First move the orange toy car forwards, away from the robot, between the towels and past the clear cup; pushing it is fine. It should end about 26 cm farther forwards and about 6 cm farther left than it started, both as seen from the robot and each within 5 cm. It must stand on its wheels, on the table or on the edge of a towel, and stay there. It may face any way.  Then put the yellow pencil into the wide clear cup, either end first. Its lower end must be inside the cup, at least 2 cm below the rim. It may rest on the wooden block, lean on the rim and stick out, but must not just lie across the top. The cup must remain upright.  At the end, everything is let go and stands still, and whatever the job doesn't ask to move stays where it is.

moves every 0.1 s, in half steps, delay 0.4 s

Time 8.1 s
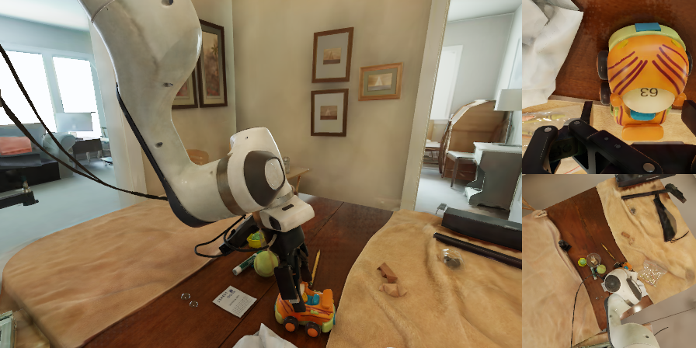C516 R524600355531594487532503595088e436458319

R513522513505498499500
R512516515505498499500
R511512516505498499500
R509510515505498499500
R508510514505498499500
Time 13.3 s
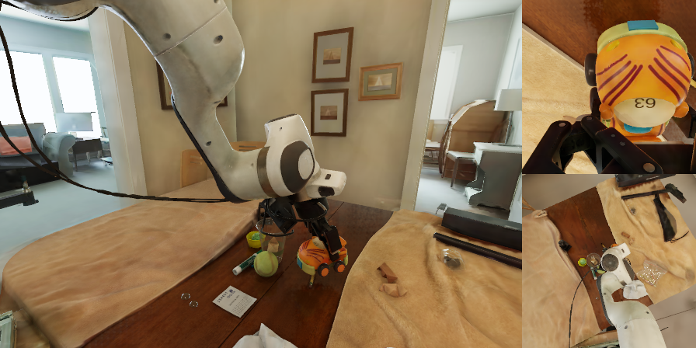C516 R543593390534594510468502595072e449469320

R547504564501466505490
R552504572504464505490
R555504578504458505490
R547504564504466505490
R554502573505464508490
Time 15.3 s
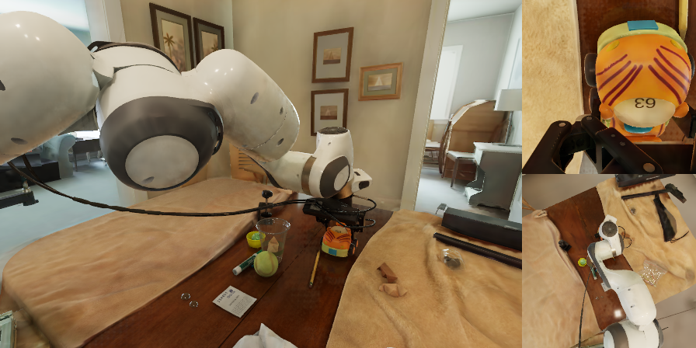C516 R562603423520595525417503556072e466505329

R515504507
R512504503
R512504503
R512504503
R512504503
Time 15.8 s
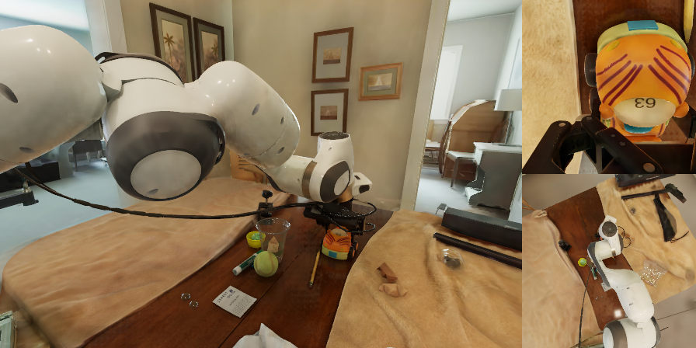C516 R562605424520594526417502556072e467508330

R512504503
R508502502
R503502502
hold
R497502501
R496502500
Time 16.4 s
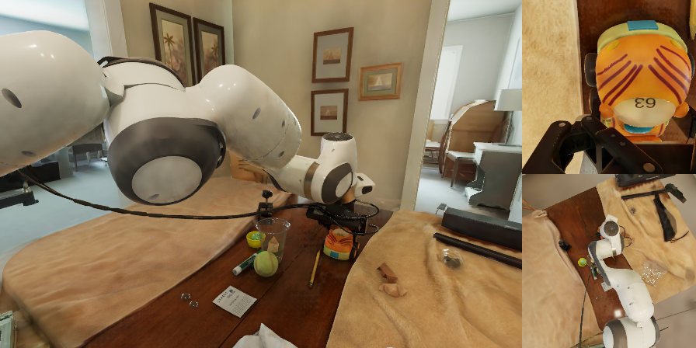C516 R564605425519594528417501555073e467509330

R496502500
R497502498
R497502498
R497502498
R497502498
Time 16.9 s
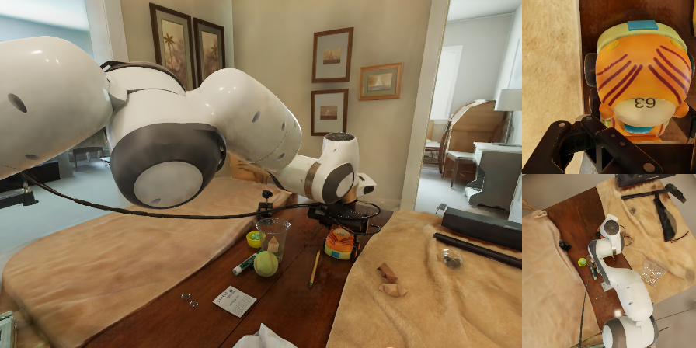C516 R564605425519594528417500555072e467510331

R497502498
R497502498
R497502498
R497502498
R497502498
R497502498
R497502498
R497502498
R497502498
R497502498499500502516
R497500498499500502516
R497500498499500502516
R500496500500500500510
R506490501
R506486501
R506486501
R506488501
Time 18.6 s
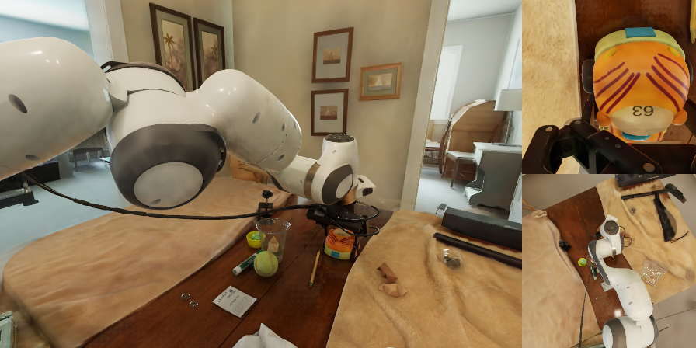C516 R563607425517595527416500555088e467510331

R506490501
R504492500
R504494500
R502496501
hold
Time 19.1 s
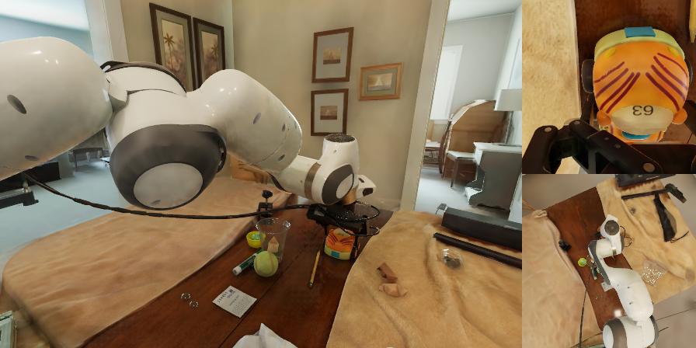C516 R563606425517595528417499555088e467510330

hold
hold
hold
R495474492
R489446484
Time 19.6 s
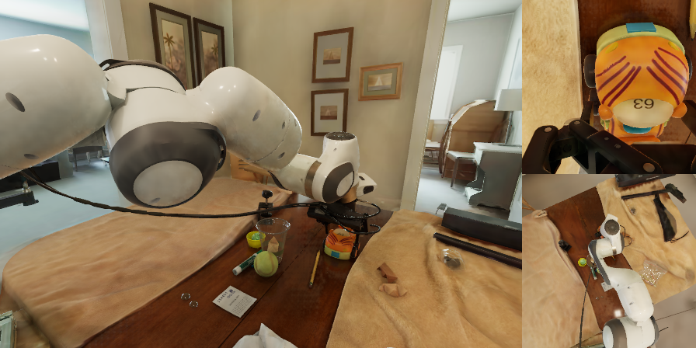C516 R564605425518594528417500555088e467508330

R473414460
R455394435499498502500
R438412413498494503500
R427440401497492505500
R417468398495488504500
R426490422497490505500
R425496426497490505500
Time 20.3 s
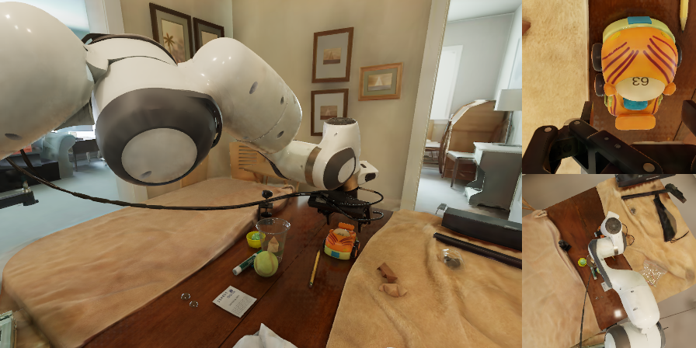C516 R563591420519594528416501554088e465499325

R427494427498488503500
R426490422498486503500
R436488435499488502500
R436492433499488502500
R431498432497488501500
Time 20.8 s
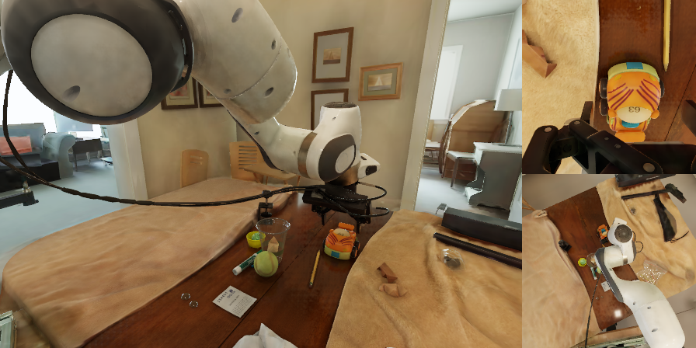C516 R554588405516595526413501550088e462484313

R426504429497488501500
R428526442497488501500
R433542457499488502500
R441550473499488502500
R456540487500490500500
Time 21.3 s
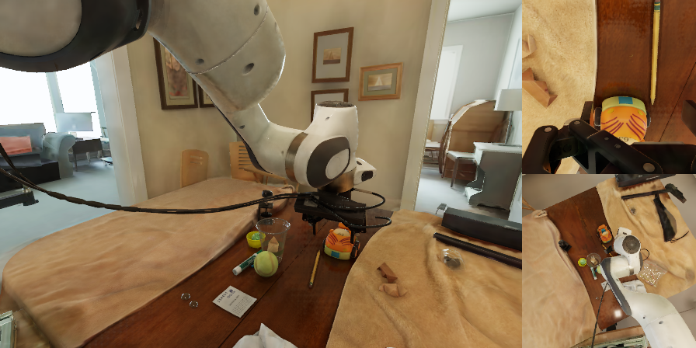C516 R545589392512596525410500544088e458476305

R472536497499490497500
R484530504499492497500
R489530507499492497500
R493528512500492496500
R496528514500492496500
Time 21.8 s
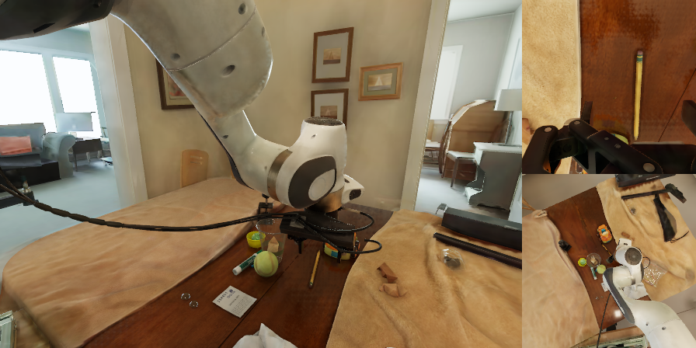C516 R536597385509597524408499539088e456474302

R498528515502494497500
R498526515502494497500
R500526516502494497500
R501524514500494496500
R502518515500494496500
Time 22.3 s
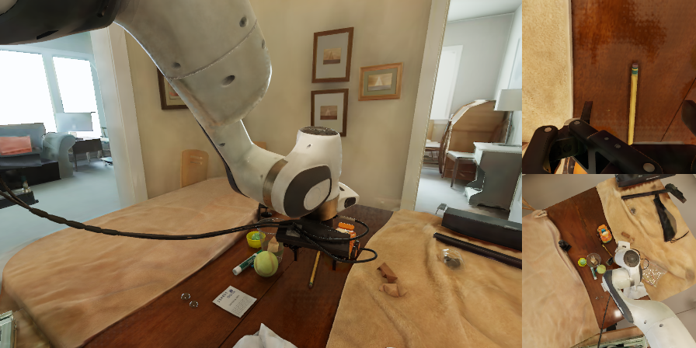C516 R534601385508597523407499537088e457475303

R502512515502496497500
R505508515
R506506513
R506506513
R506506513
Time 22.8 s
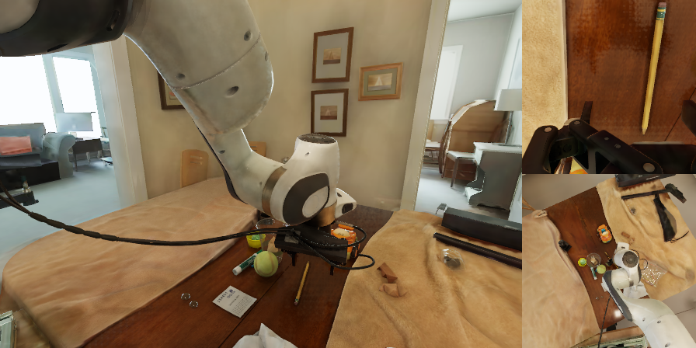C516 R533604385507597522407499536088e458476303

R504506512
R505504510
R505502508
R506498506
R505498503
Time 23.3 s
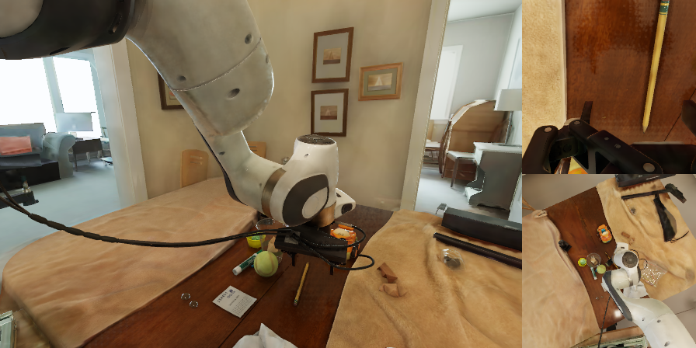C516 R533605386508597523406500535088e458476303

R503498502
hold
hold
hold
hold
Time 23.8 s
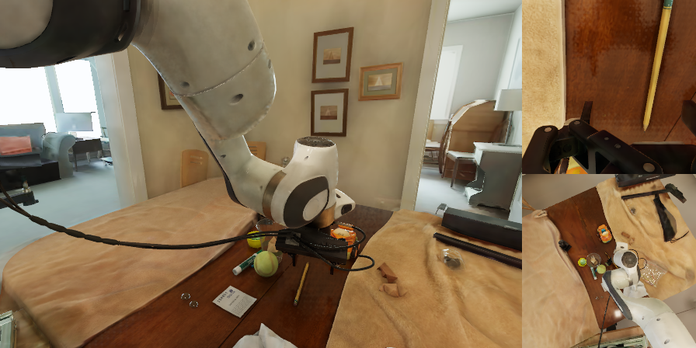C516 R534605387509597524406500534088e459477303

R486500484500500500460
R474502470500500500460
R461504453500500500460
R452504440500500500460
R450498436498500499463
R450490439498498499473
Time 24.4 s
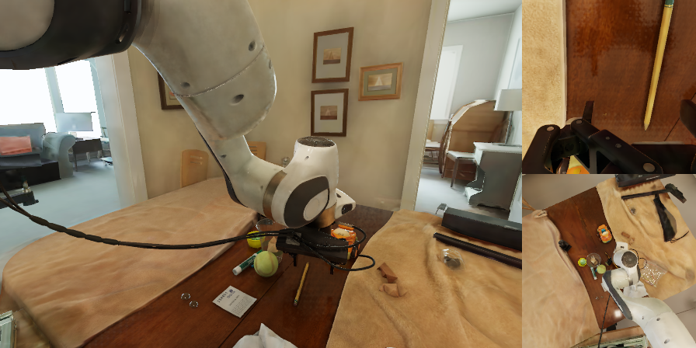C516 R534605387509597524406500534080e459477303

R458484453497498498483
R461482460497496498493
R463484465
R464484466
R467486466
